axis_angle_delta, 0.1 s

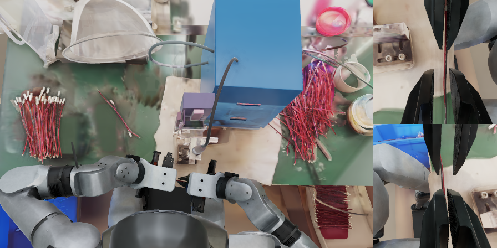R 106 -38 50, 12 79 -60, 99 -16 -2, 2. L 114 -4 50, -12 -61 -79, -98 18 1, 13. Camera 148 -2 855, 12 -6 -99, -1 -100 6

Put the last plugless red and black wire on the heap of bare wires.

right position: 0.1 -0.9 0.3; rotation: 0.64 -0.63 -0.43 0.9; gripper: 0.0
left position: 0.1 1.0 0.0; rotation: 0.98 -0.14 -0.16 0.5; gripper: 1.4
